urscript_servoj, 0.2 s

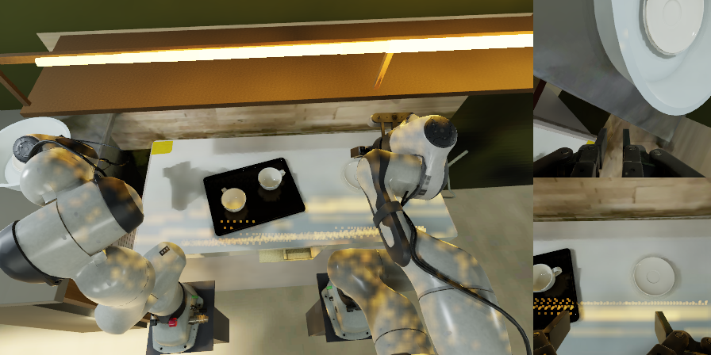R joints -6 -64 -7 -161 -1 125 -10, 350 -367 404, 48 1 -88, -1 -100 -2, 88. L joints 49 -10 -17 -142 -42 167 -56, 491 641 309, 57 24 -78, 63 49 61, 19. Camera -172 -8 1152, 52 -3 -85, -6 -100 0
servoj([-0.1020, -1.1124, -0.1300, -2.8125, -0.0128, 2.1796, -0.1690]) # right
rq_move(0) # right
servoj([0.8541, -0.1800, -0.3042, -2.4735, -0.7257, 2.9100, -0.9747]) # left
rq_move(199) # left

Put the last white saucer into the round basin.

servoj([0.6652, -0.1480, -0.3518, -2.5781, -0.8010, 3.0257, -0.9278]) # left
rq_move(196) # left
